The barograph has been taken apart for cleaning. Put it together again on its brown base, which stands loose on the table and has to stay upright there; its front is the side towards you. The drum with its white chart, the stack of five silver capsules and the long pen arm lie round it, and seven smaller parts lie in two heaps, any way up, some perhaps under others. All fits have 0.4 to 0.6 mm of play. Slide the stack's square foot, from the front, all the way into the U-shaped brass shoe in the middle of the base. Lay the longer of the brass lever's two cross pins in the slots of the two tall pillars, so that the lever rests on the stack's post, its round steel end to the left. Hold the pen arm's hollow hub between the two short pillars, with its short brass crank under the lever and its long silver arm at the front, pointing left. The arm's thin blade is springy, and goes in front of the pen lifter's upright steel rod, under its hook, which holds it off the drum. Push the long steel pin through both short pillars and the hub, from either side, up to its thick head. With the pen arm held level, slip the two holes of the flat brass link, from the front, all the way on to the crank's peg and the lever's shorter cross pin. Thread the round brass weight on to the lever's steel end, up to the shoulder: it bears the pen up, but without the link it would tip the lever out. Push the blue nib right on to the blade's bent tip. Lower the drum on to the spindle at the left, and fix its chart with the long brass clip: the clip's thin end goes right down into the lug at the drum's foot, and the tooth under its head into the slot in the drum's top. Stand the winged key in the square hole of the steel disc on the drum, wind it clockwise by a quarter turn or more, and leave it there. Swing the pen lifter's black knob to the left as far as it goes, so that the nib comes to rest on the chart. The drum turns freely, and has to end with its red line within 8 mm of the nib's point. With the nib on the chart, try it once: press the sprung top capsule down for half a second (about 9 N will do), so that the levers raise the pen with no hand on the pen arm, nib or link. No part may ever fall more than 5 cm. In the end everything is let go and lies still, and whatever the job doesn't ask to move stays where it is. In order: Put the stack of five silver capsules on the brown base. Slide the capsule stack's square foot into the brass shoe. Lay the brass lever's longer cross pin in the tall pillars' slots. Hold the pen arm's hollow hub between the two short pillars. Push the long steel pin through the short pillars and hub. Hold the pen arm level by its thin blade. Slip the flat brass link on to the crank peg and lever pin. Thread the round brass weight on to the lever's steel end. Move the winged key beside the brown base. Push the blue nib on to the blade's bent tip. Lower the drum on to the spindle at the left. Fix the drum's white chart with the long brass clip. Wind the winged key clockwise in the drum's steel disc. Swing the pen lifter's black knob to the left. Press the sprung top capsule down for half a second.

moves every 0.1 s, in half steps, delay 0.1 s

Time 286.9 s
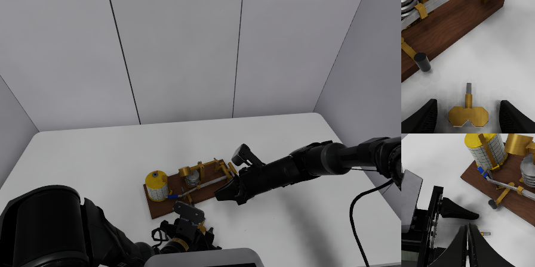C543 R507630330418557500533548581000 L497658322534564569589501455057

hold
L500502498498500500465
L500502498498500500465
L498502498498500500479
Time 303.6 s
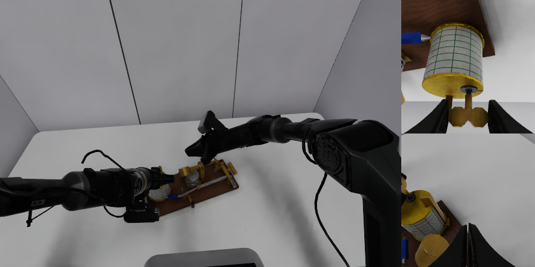C543 R486629366415551513524516596000 L460633346500576565400500500035

hold
L502500498
L502500496
L504500496
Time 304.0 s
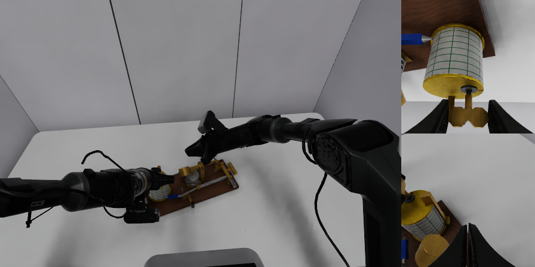C543 R486629366415551513524516596000 L460633346500576565400500500035

L504500496
hold
L504500498
L504500498
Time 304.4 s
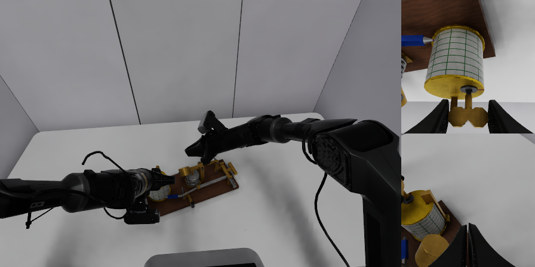C543 R486629366415551513524516596000 L460633345500576565400500500035

L504500496
L504500496
L504500496
L504500498
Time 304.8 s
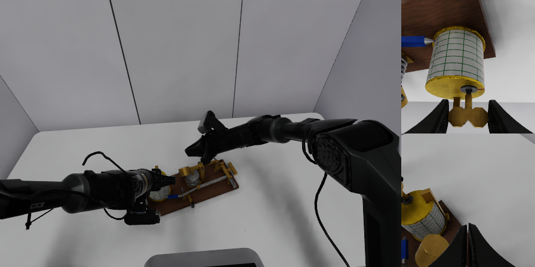C543 R486629366415551513524516596000 L461633345500576565400500499035

hold
hold
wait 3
L504500498
L504502498
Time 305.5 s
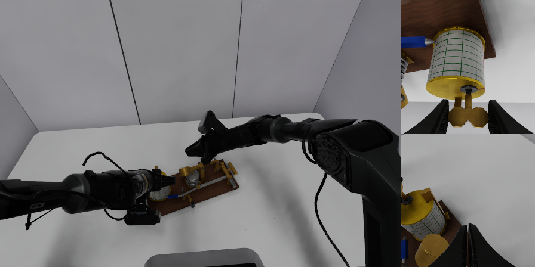C543 R486629366415551513524516596000 L461633345500576565400500500035

L504500498
L504502498
L506502496
L506502496
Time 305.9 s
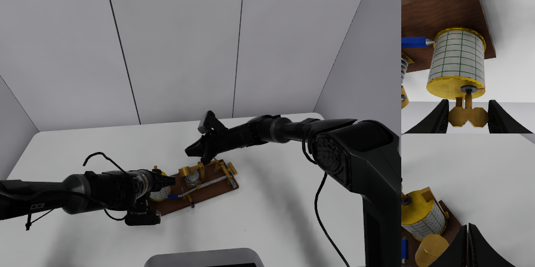C543 R486629366415551513524516596000 L461633345500576565400500499035

L506502498
L506502498
L506502498
L506502498
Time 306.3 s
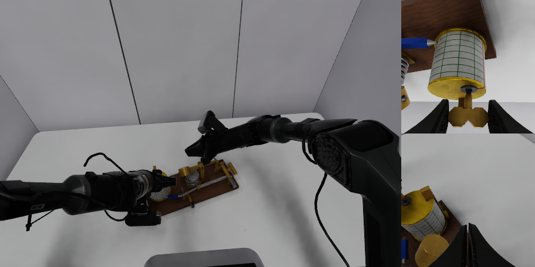C543 R486629366415551513524516596000 L461633344499576565400500499035

L508502499
L508502499
L508502499
L506502498
